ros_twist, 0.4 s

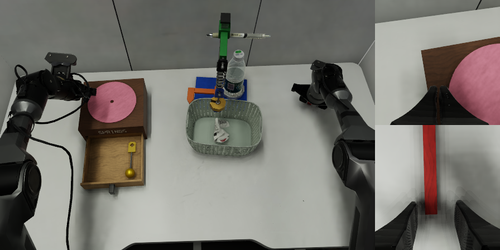R 553 -375 21, 29 -19 -94, -48 -88 3, 32. L 548 326 130, 52 -9 -85, -16 -99 1, 0. Camera 11 6 880, 48 2 -88, -2 -100 -3

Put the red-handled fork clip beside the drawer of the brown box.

right_twist: {linear: {x: -0.001, y: -0.001, z: -0.033}, angular: {x: 0.00, y: -0.01, z: -0.01}}
right_gripper: {position: 0.031}
left_twist: {linear: {x: 0.000, y: 0.000, z: 0.000}, angular: {x: 0.00, y: 0.00, z: 0.00}}
left_gripper: {position: 0.000}
